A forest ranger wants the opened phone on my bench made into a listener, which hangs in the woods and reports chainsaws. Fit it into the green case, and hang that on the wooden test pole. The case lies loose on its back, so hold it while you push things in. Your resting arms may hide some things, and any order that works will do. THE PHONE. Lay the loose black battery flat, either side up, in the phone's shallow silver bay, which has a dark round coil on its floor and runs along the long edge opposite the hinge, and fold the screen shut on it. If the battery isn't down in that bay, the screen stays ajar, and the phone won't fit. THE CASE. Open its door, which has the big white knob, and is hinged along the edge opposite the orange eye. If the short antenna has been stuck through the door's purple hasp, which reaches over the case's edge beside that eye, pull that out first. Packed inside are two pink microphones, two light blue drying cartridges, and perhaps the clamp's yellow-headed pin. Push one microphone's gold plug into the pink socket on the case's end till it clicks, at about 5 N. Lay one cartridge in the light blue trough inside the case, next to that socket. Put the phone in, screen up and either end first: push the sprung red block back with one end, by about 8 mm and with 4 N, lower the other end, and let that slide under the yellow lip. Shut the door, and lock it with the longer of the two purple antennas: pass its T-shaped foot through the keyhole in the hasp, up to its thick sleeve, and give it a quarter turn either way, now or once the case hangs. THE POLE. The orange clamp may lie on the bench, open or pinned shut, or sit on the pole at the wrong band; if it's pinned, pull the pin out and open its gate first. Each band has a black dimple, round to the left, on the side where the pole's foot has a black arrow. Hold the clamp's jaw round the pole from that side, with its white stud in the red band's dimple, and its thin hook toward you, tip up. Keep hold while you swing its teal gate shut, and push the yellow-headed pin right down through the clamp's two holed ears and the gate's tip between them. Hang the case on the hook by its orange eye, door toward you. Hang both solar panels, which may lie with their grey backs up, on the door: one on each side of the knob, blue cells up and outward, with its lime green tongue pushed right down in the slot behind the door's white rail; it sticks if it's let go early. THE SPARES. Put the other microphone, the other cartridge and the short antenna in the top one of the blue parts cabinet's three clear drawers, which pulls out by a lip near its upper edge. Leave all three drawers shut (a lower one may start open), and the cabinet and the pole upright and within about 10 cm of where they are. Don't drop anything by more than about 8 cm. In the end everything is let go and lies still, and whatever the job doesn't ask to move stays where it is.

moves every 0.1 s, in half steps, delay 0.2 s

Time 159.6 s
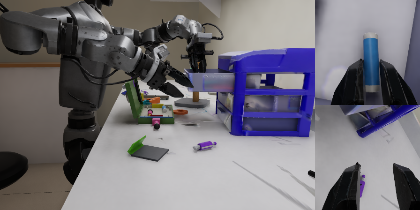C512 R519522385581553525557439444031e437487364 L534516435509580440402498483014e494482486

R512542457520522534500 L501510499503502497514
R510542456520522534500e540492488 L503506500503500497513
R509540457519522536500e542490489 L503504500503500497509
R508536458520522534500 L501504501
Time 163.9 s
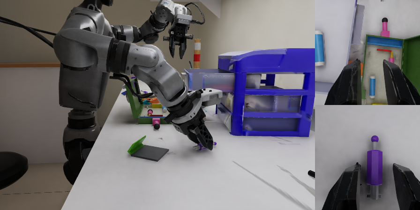C512 R527549372552581528548500412031e461494363 L514502440494579440402485490021e491476494

R500502506 L461530508496506507500
R499502504 L465552506498504509500
R499500504 L459568509498504511500e480546528
L473542506498504506500e486522522
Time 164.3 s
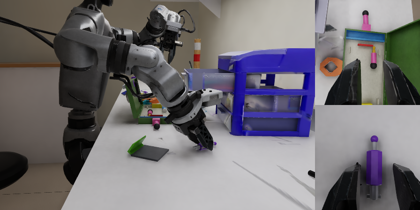C512 R527549372552581528548500412031e461495363 L504508442485577438403477495021e489481499

R499500501500500500469 L479548503498506506500
R500500500500502500469 L479564500498506506500
R500500500500502500482 L480576504498504506500
R500500500500502500487 L489554503
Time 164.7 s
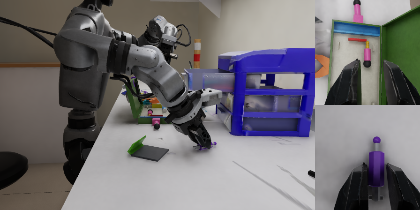C512 R527549373552581529548500412016e461495363 L500517443480576438404473497021e487488502

R499500499500500500487 L492546503
R499500499500500500487 L492542503499502501500
L490542502
L493534502
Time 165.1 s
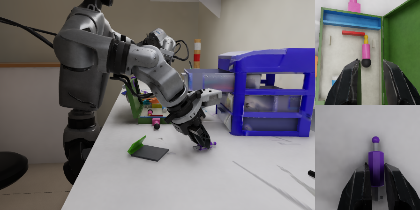C512 R527549372552581528548500412014e461495363 L497529443478575438404471499021e484494504

L495528503
L495524503
L495522503
L496520502500500503500
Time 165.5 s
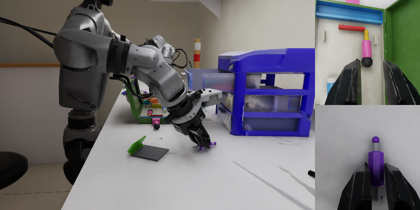C512 R527549372552581528548500412014e461495363 L496533443477575438404471500021e482497504

L496520502
L495520503
L492514500
L494508500
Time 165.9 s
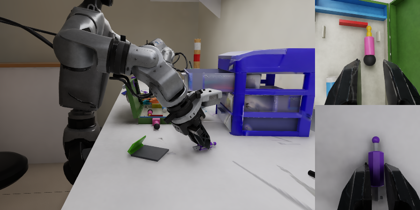C512 R527549372552581528548500412014e461495363 L496537444477575438404471499021e481498505

L497504500
L496504499
L494504500
L494504500
L496502499
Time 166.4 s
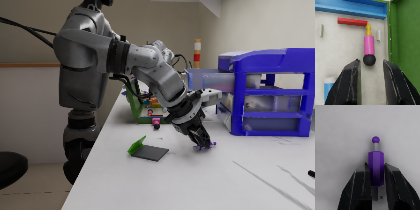C512 R527549372552581528548500412014e461495363 L496537444477575438404470499021e481499505

hold
hold
R500470500
R500440500
R496430510512494489490
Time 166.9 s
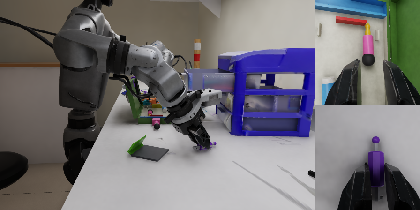C512 R527549372551581527548499412014e460494363 L495538444477575438405470499021e481499505

R495436520526488477490
R498438523532484470490
R503432524533482465490
R503428521532482464490
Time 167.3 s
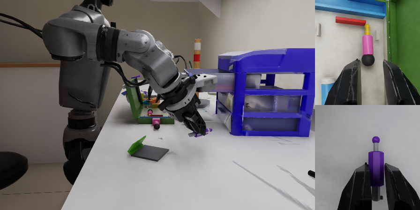C512 R524539373555574538552505415014e456490362 L495538444477575438405470499021e481499505

R501428520532484464490
R503422521531482466490
R503420524531480468490
R504416525529480470490
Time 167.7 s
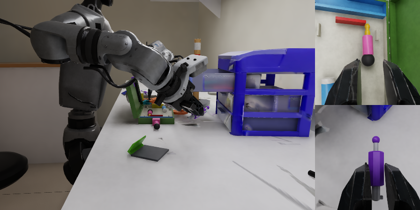C512 R524529376562557554561509421014e451491362 L495538444477575438405470499021e481499505

R507414528528480471490
R508436521521486479490
R513440525516486485490
R516434530513484485490
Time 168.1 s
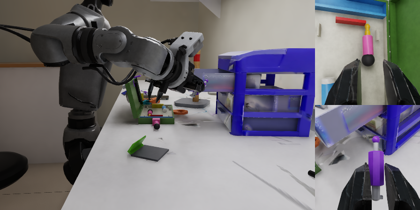C512 R524516381562536569571510431014e451492362 L495538444477575438405470499021e481499505

R518426537513482485490
R522432544506482490490
R528440552497482495490
R530448559493482499490
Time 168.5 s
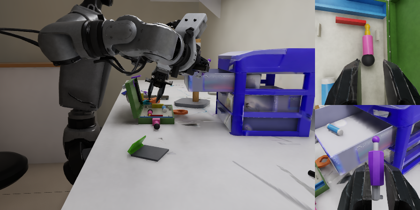C512 R528503387557525578579507440014e456491362 L495538444477575438405470499021e481499505

R516470539496488502490
R517488544486490509490
R525494557475490513490
R520494547479492511490
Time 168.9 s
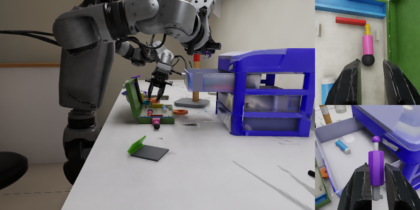C512 R532497395550529581585503447014e463486362 L495538444477575438405470499021e481499505

R512518540477496517490
R513528546470496519490
R513532554463496521490
R510552546459498525490
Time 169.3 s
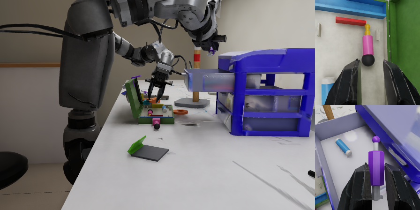C512 R536495404544544579587500451014e471480363 L495538444477575438405470499021e481499505

R505566539458500527490 L495516485502502494500
R504568541456500525490 L488532468504504487500
R501572520470502519490 L485544465506504487500
R500568503484504509490 L490544478506502490500
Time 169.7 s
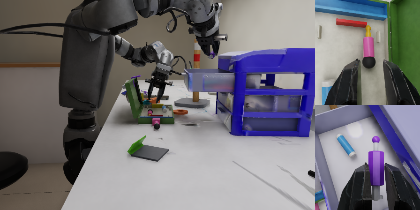C512 R538500415535564568590499456014e481477368 L495539442478575438404472500021e481500504

R502546494495504503490 L494532489505500494500
R506524505 L497524495
R506518505 L500518497
R504522504 L500518497
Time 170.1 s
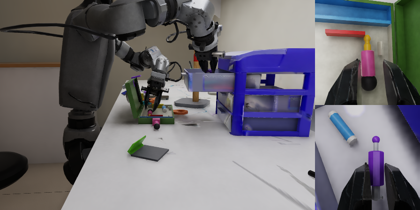C512 R538512416530574560589501454014e485480370 L493545437481578440403477501021e481505500

R506516505 L499516499
R506506508 L499512499
R506506505 L497508500
R504508504 L499506501
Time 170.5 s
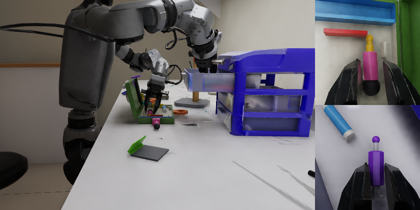C512 R537516416530574560589501454014e484482370 L493547437482578440403477500021e481505500

R506510505 L499504501
R506506505 L497504500
R506506505 L497504500
R506502502501498496514 L499502501501500499479
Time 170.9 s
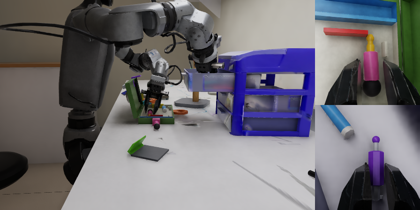C512 R537519416530574560589501454014e484483370 L493547437482578440403477500021e480506500

R504498504501498496510 L500502500501500499479
R504498504501500499506 L500502500500500500487
R502498504 L499502501500500500487
R502498504 L500502500500500500487
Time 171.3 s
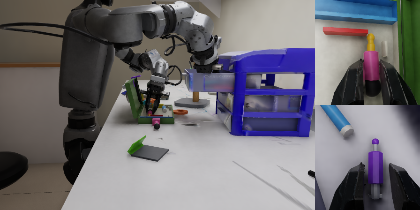C512 R538519416531573560589499455023e484484370 L493548437482578440403478500014e480506500

R502498504
R503498503
R502498504
hold
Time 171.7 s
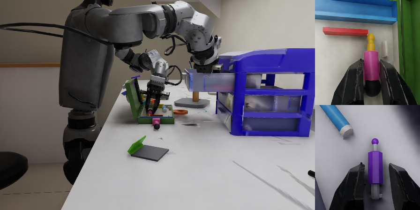C512 R538519416532574560589499454023e484484370 L493548437482578440402478501014e480506500

hold
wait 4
R500470500 L503474505
R500442500 L508446512
R498424496 L519412517
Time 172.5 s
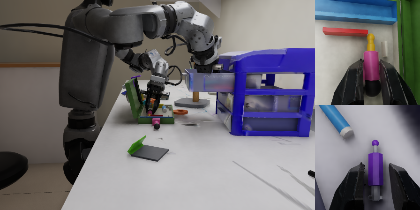C512 R538519417532573560589499454023e484483370 L493547437482578440403478500014e481505500

R497424495 L529394515
R488450489507506493500 L529398515
R481476483512512484500 L525406514
R478486486514510478500 L522422514
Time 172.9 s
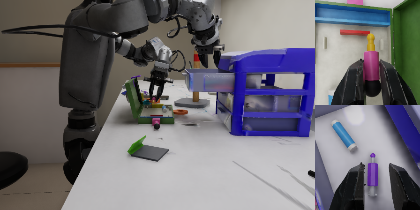C512 R538506416533572560589498454023e484479369 L497532440482579441402478501013e484497501

R483470498518508471500 L530426511
R484466499518508468500 L540424509
R483464498518510468500 L547422507496496499490
R483460498516510466500 L550426504494496498490
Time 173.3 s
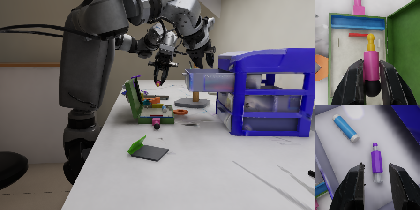C512 R534508413543565562585495447023e475480365 L501521442481579441403477501013e487489501

R483460495518510465500 L554426500494496495490
R480464493516510466500 L554426497494496495490
R478468489515512468500 L557436481495498490490
R477472487514514469500 L562444467494496486490
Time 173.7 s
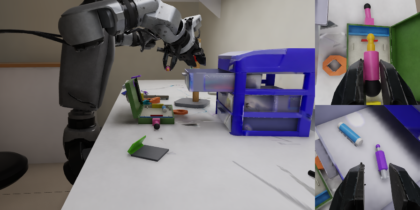C512 R529505412556551565580489440023e464486362 L509510443482578439402478500014e489480499

R475478489511514472500 L560452463495498485490
R472482489511514475500 L557470454493496483490
R468486490511512475500 L555486444495496482490
R467488489513512477500 L552494439495496479490
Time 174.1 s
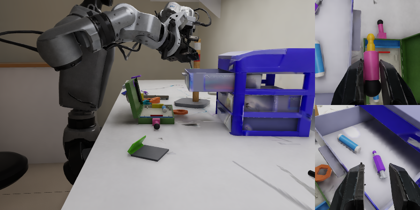C512 R524502410569534564571484432023e452495363 L518502437487577438401484501014e492474491

R466492493511512478500 L550500438496496478490
R463496496513514479500e424516537 L547508438496498478490
R460498499513514482500e425508543 L545510438496498480490
R458516511520516486500 L532522464498498485490
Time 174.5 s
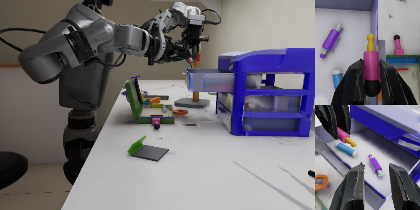C512 R518500407580516558560482422023e437503371 L526505423494576436400493501013e494476480

R457530518526520489500 L524536492498496490490
R476548530521514500500 L511534502498498493490
R494550537513504506500 L507522501500500494490
R505550534508500512500e506506500 L504508498500502494490
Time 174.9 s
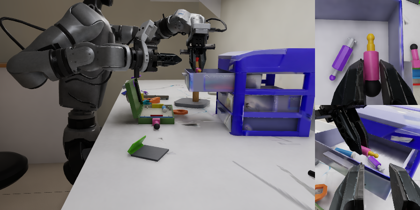C512 R513503406588503548548489413023e427506380 L529512419498576435400497500014e495479474

R504546525508502512500e504500496 L506504500
R501538523506500511500 L504502498
R500530518508500509500 L504500498
R497524516506500508500 L504498498
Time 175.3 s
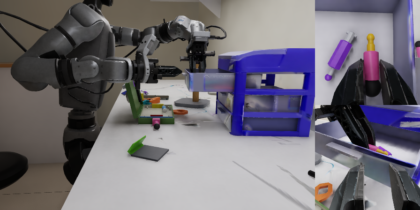C512 R515510410589505546546495411023e427509383 L529516419498576435400498500014e495482475

R494516513503498505500 L504500498
R492510512 L503504497
R492504509 L503504497
R492502509e497488489 L503502497
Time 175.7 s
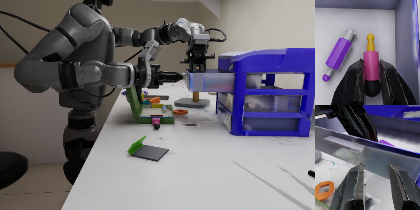C512 R516514412589506545545497411023e428510384 L529519419498576435400498500014e495483475

R492502509e498488487 L503498497
R491502510 L503494497500502494514
R495502506 L501490496498502496508
R496500504 L501490496
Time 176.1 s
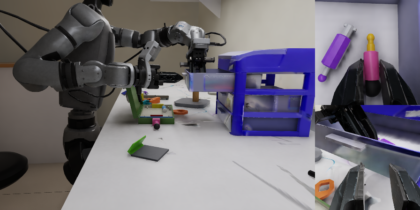C512 R515514412589507546546497411023e428509382 L530521419499576435400498499015e494484475

R497498503 L503490497
L503488497
L504488498
L504490498
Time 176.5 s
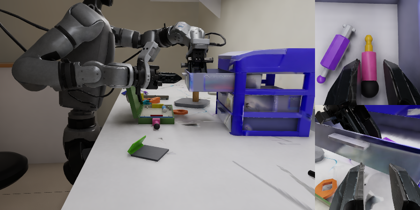C512 R515514413588507546546498411023e427509383 L529521419499576435400498500021e494485475

L503494500
L501496499
hold
hold
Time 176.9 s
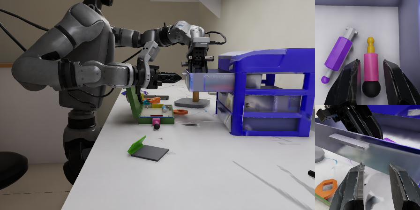C512 R515514413588507546546498411023e427509382 L530520419500576435400500500021e494484475

hold
hold
L500472500
L500444500
L499428501
